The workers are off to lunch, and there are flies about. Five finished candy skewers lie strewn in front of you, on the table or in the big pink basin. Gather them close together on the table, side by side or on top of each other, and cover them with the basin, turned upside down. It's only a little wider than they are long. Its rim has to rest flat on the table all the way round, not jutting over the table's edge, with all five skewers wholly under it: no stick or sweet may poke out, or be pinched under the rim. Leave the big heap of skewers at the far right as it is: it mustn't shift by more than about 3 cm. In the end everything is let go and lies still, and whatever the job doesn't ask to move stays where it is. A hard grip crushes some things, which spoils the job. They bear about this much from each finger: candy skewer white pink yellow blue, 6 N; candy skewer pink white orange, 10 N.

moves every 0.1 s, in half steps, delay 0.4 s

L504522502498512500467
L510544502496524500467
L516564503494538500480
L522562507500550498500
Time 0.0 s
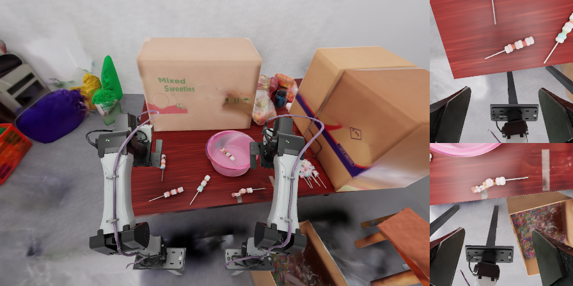C548 R549646345499589546600502497087 L433644348503587549600499497087

L525558511508556498500
L527558511512558495500
L529558513514560493500
L529556517516560493500
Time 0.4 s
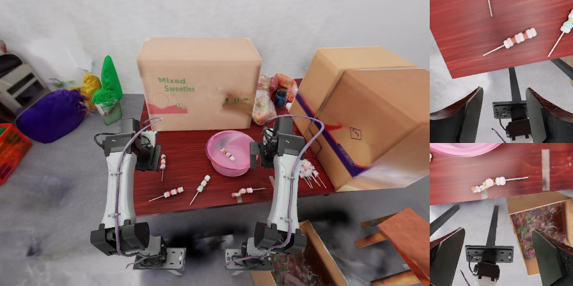C548 R549646345499589546600502497087 L433654347507591540599498488055

L529558519518560491500
L527558517518560491500
L527558517519560489500
L527558517519560489500
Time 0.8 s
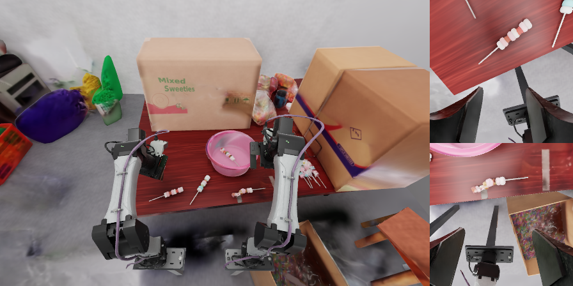C548 R549646345499589546600502497087 L436667347518592534593495464055

L527562517521560487500
L529566519519558485500
L523546517515544487500
L523542517515540485500
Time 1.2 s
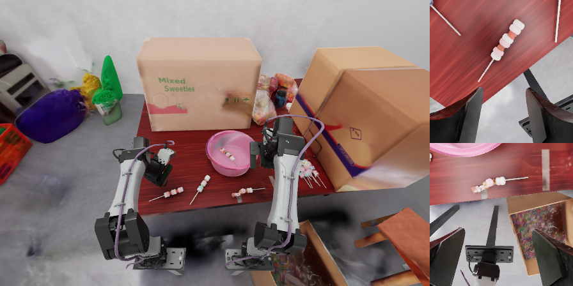C548 R549646345499589546600502497087 L439680347530591529580493440055

L521536515515538485500
L522540509513536485500
L520530505509528488500
L518522503509524488500
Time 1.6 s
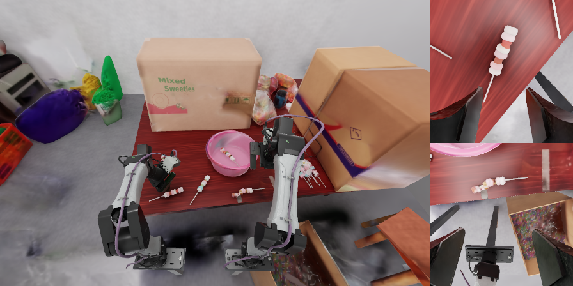C548 R549646345499589546600502497087 L442690348540588526564494423055

L518516505509522488500
L518520501507520486500
L518520499505518486500
L516518497505518486500
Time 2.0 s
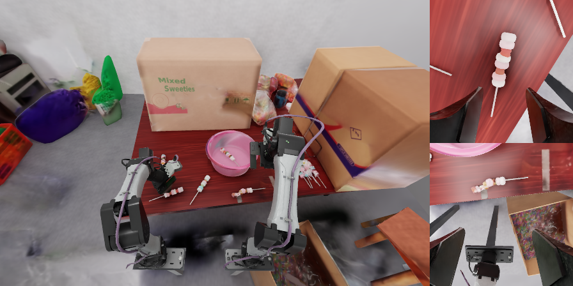C548 R549646345499589546600502497087 L443696349546586524552496415055

L516516499505516488500
L518518497503516488500
L518514495501514488500
L516508495501510488500
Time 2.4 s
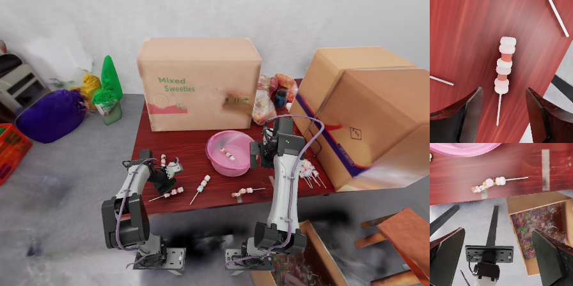C548 R549646345499589546600502497087 L444699350549584523545498411055

L514502493501508488500
L514500493500506490500
L514500491498504490500
L514500491498504490500
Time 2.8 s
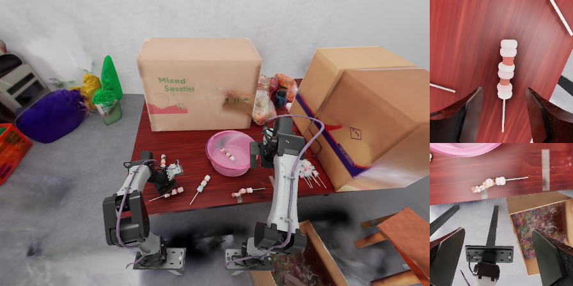C548 R549646345499589546600502497087 L444701351551583522539500408055

L512500491498502490500
L508500492498502492500
L506502492496500496500
L504502492
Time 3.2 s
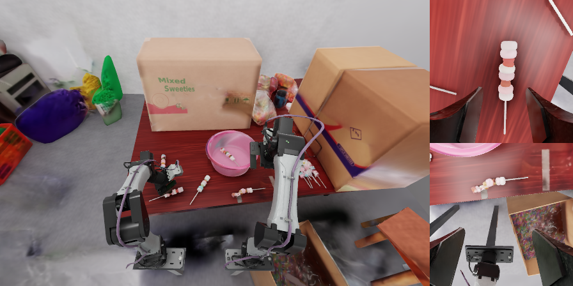C548 R549646345499589546600502497087 L445701351553582522538501407055

L504502492
L504502492
L502502492
L502500494
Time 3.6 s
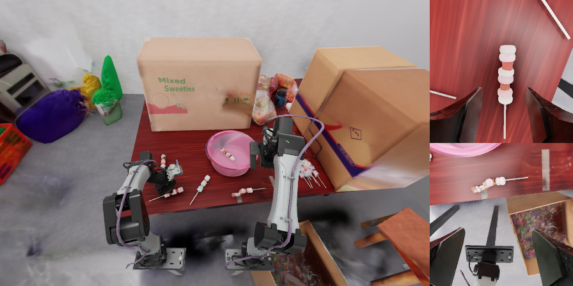C548 R549646345499589546600502497087 L446701352556580522537500407055

hold
hold
hold
hold
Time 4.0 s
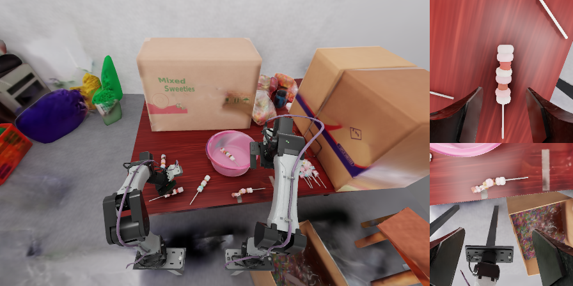C548 R549646345499589546600502497087 L446702351556580521537499407055

hold
L494524502
L492546502
L490558504
L489542517506502502500
L487530527512502503500
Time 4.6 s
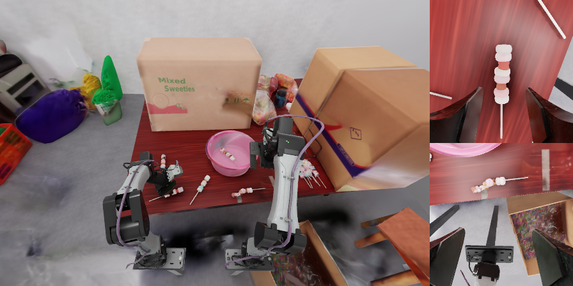C548 R549646345499589546600502497087 L446702350556580520537498407055

L487526529514502503500
L489530525512502503500
L489528523512502503500
L489524525512502503500
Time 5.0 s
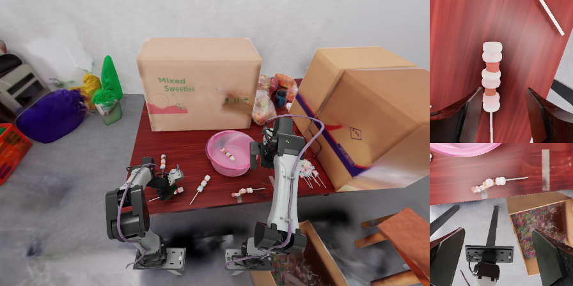C548 R549646345499589546600502497087 L446709347557581516537492407055

L489520523512502503500
L489520523512502503500
L489520521512502503500
L489518521512502503500
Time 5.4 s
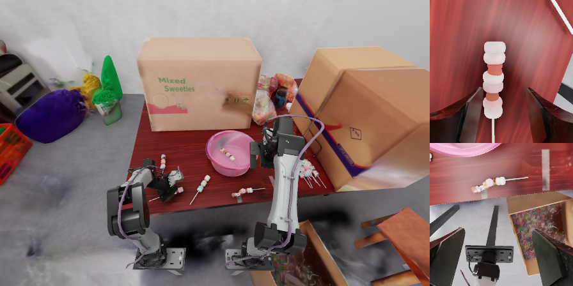C548 R549646345499589546600502497087 L446713348557581516537492407055

L489512521512502503500
L491506520512502503500
L491506518510502504500
L491506518510502504500
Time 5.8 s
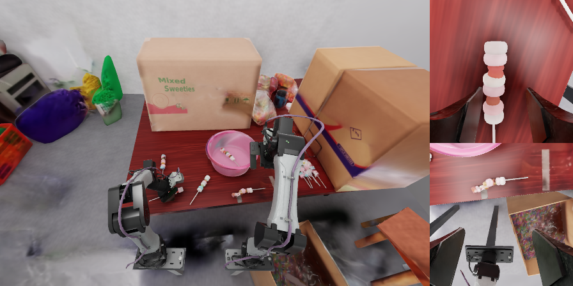C548 R549646345499589546600502497087 L446716348557580517537493407055

L491506518510502504500
L491506516508502502500
L493506512506502502500
L496504506
L496504504
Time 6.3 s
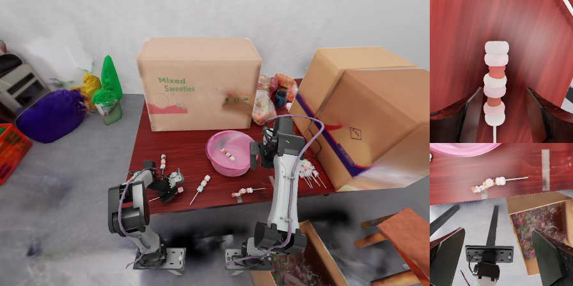C548 R549646345499589546600502497087 L446717348557580518537494407055

L498504502
L498504500
L498504498
L498500500498500502495
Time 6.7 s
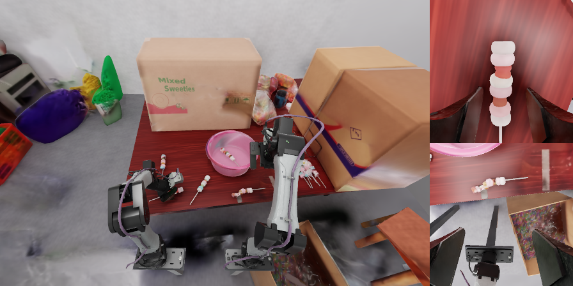C548 R549646345499589546600502497087 L445717350557580520536497407055

L498498498498498502495
L498498498498498502495
L498496498498498502495
L500464500496498502495
L500432500496496502495
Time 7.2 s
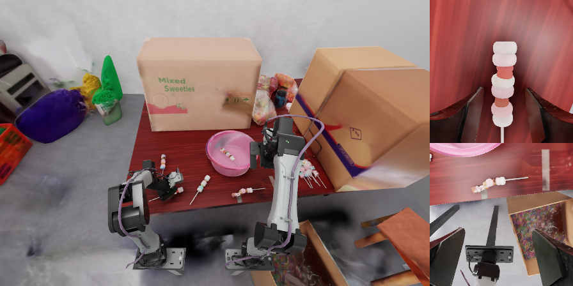C548 R549646345499589546600502497087 L445717351557580521536498407052

L505416524492482506495
L510408546492466508495
L512426535492468508495
L509448514492476504495
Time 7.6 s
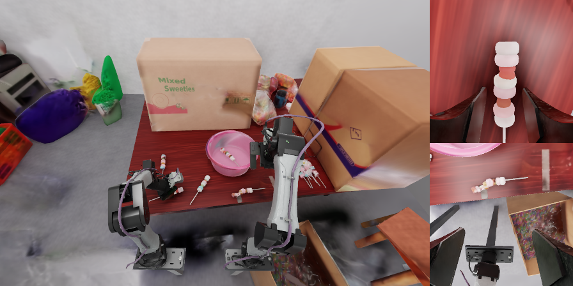C548 R549646345499589546600502497087 L445717351557580521536499407046

L500462500494484502495
L498464498498490502495
L498462500500492502495
L498462500502494504495
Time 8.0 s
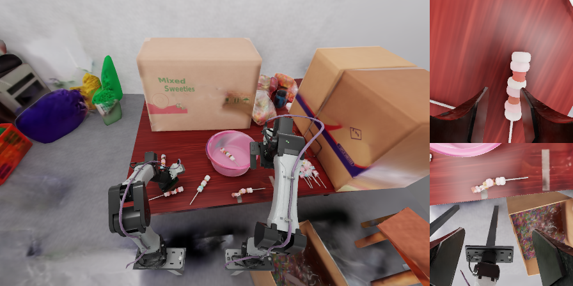C548 R549646345499589546600502497087 L446709357552582524545498410039

L500466502502496502495
L502476502502498502495
L504492500500500500495
L502502496498502500495
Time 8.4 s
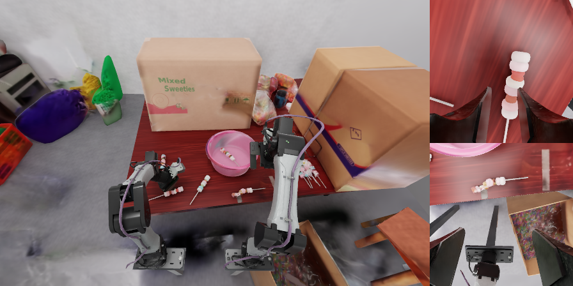C548 R549646345499589546600502497087 L446708357551583524549495413033

L502502498500502500495
L500502500502502500495
L500502502502502500495
L500502502502500500495
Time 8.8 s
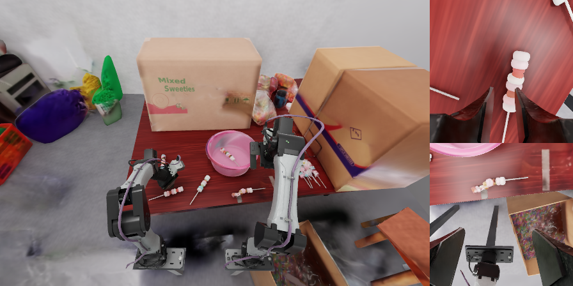C548 R549646345499589546600502497087 L446705357550583526550497414026

L500502502502500500495
L500502502502500500495
hold
hold
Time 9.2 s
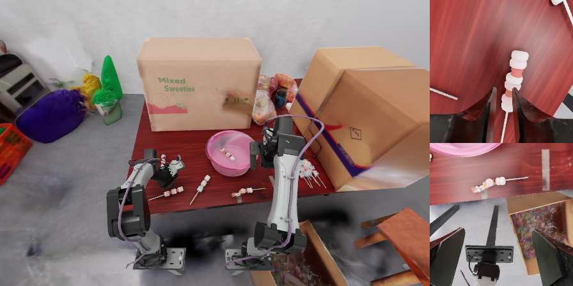C548 R549646345499589546600502497087 L446705357550583525550496414019

hold
hold
hold
L500502498500500500540
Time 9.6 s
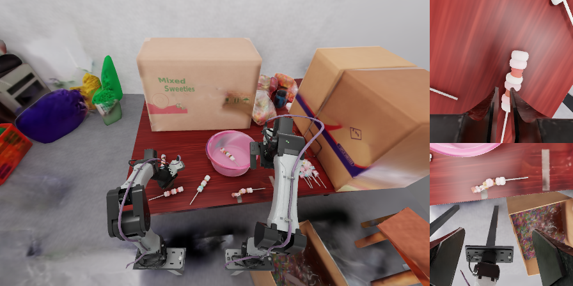C548 R549646345499589546600502497087 L446705357550583525550496414014

L500502498500500500540
L500502498500500500526
hold
hold
hold
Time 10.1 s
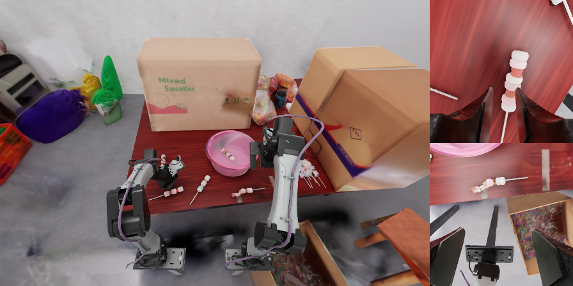C548 R549646345499589546600502497087 L446705357550583526550496414041

hold
L495504488502510498500
L493508476504520496500
L493526470504524494500
L495536470504524492500
L501540472502522490500
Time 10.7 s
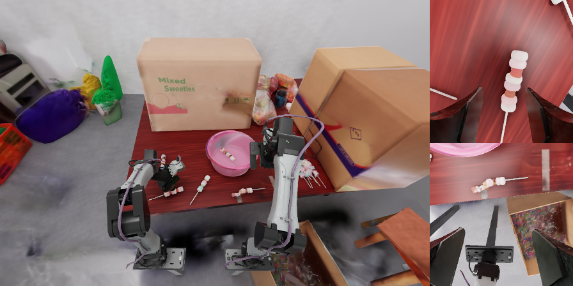C548 R549646345499589546600502497087 L446705356550583526550497413054

L505532482502518490500
L506530492500512492500
L508532498500506492500
L508536498498504492500
